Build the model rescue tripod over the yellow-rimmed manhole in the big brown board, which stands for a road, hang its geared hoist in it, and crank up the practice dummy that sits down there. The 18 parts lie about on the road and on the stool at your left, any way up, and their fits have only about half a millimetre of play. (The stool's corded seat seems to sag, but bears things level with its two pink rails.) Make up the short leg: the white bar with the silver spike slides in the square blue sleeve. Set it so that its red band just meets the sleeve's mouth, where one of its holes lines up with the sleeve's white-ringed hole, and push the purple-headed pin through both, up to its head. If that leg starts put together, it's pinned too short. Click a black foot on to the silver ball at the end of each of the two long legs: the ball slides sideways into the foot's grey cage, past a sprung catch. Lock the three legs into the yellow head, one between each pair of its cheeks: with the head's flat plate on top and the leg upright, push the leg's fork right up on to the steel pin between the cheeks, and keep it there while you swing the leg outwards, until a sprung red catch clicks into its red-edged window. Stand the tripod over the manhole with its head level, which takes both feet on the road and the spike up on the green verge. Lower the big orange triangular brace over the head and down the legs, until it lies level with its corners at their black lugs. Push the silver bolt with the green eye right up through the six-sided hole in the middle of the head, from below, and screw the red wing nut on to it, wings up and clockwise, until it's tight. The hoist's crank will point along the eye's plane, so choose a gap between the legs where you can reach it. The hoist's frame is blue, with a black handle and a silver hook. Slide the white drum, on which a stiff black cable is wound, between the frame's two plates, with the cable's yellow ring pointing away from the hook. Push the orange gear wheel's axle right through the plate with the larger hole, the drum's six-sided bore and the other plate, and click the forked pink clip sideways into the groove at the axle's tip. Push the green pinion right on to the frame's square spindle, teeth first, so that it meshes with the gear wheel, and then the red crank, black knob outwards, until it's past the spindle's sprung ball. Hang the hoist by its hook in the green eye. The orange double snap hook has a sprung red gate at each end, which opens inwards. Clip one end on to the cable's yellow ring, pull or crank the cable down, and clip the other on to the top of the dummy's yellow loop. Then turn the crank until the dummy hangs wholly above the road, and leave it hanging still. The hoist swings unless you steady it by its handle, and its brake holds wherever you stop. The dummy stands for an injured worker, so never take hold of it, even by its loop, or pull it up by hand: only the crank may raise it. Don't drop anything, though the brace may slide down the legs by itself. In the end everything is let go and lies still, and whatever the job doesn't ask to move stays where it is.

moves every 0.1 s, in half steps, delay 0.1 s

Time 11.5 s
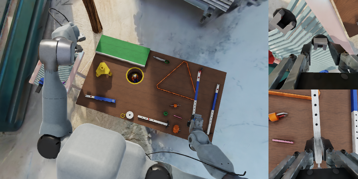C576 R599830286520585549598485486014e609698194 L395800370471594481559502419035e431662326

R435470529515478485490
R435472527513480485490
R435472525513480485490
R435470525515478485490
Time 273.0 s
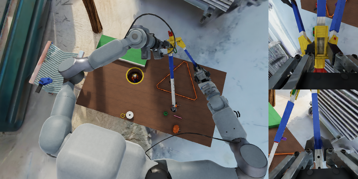C576 R594778362478537590577451540014e611690224 L557759379568571520426564522023e426729329

R504508492
R502506492 L498498502
R502506494 L498498504
R502508494 L498498504
R502506494 L498498504
R502506494 L498498504
R502506494 L498498504
R502508494 L498498504
R502508494
R502506496
R502506496
R502506496
R502506496
R502506496
R502506496
R502506496
R502506496
R502506496
R500506498
R500504498
R502504498
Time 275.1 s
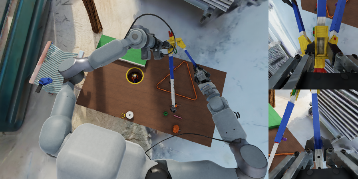C576 R594778361478537590578451539014e611691224 L558759379568571519426564522023e426729329

R502504498
R502504498
R502504498
R502504498
R502504498500502500516
R502504498500502500516
R500504498500500500514
R498498504500500500505 L506500490
R498496504 L507500488
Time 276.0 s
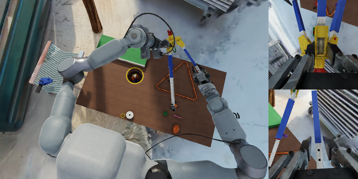C576 R595779360479537590579452539028e611691224 L557759381567571521426564521023e425729329

R498496504 L506500490
R496494504 L504500492
R496494504 L502502496
R496494504 L502502496
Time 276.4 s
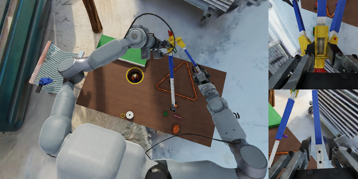C576 R595779360479537590579452539028e611691224 L557759380568571520426564521023e426729329

R498494504
R498494504
R498496504
R498496504
R498496504
R498496504
R498496504
R498496504
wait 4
R507490472498498498500
R511482443496496498500
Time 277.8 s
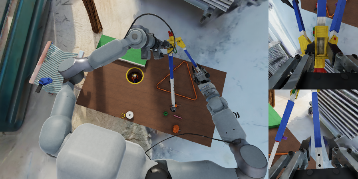C576 R594778359478538590577451540028e611691221 L557759380568571520426564521023e426729329

R513482437
R500498452486492497500 Le496484506
R490512462474484493500 Le494480506
R493512474476484493500 L477478519504498506490
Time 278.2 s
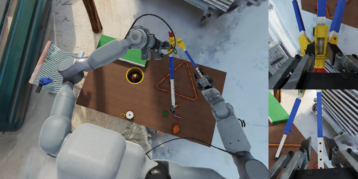C576 R595777349473548583573454550028e611690211 L558759379568571519426564522023e425727330

R499516480482488493500 L457460534506498508490
R501524480482488493500 L450444542508498508490
R501514488488492497500 L467462527506498504490
R503516488488494497500 L467464524508498506490
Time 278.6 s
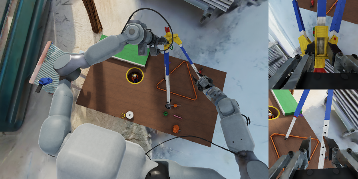C576 R594780345469558575567458561028e611688212 L550752384564574523423559523023e421721332

R499526480484490495500 L455462522510500510490e472460507
R497528480482488493500 L443448533512498509490e466450510
R503518488488494495500 L463464524508498506490
R501520488488492495500 L460472512510500508490
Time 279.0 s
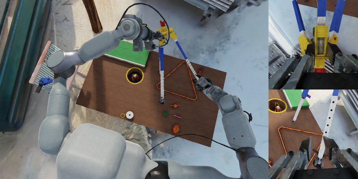C576 R593785342466568565561463570028e610685217 L541744388559576528419553527023e416715333

R499530480482490495500 L444472505515502511490
R499534480480488493500 L434462511519502511490
R501542476478488493500 L434466501523504511490
R501550472474486491500e494496546 L432472491525504513490e434466491
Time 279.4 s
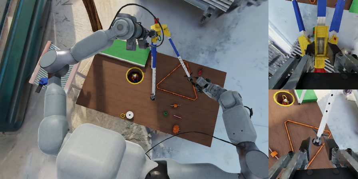C576 R592791337464578551552472580028e610684223 L528739389553576537416542534023e407711332

R501540478482490493500 L450482490518502509490e448466492
R499542480482488495500 L455486482520504507490
R497556470474484493500 L447494472526506509490
R499566470469482489500 L440500465530506509490
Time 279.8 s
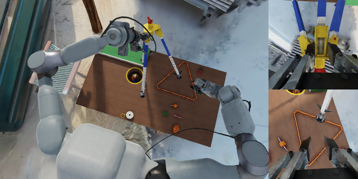C576 R591799333463586537544481588028e608683232 L519737386550574546415532541023e397708330

R501572468471482489500 L446506454530508507490
R503548478482490495500 L470506465518506505490e453492482
R503550478482490495500 L472510465516504505490e459492482
R503560476478486493500 L464508464522506505490
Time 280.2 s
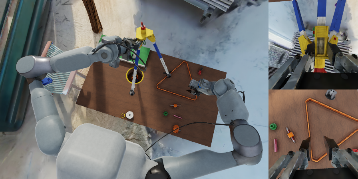C576 R590811328465592517533495594028e605684246 L511738377549566556416520550023e385709325

R497554478482488493500 L467512467518504503490
R505526488492496496500 L474522457518504503490
R508508494 L474520455522504503490
R504504498 L474526451518506503490
